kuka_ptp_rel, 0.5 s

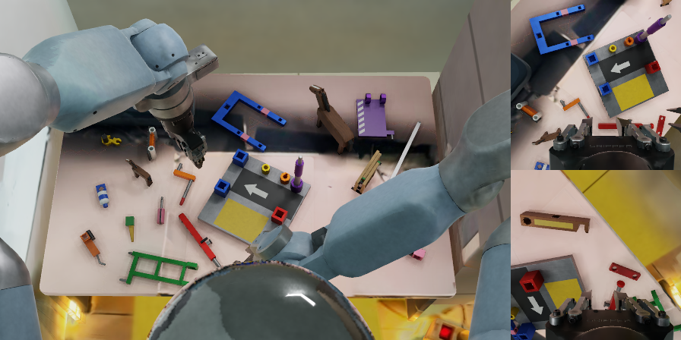R joints 25 65 -103 111 -71 6 -43, 379 -10 63, 37 25 -89, -66 75 -6, 32. L joints -51 -84 119 -71 -107 41 27, 537 58 176, -5 -10 -99, -85 -51 10, 34. Camera 5 8 1215, 43 -5 -90, -11 -99 0

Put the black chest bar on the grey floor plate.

R: PTP_REL {A1 8.14, A2 4.30, A3 0.04, A4 -8.08, A5 10.17, A6 24.16, A7 11.47}
L: PTP_REL {A1 0.35, A2 6.38, A3 3.19, A4 -5.29, A5 -14.91, A6 -5.65, A7 1.80}
L: GRIP(34.2)
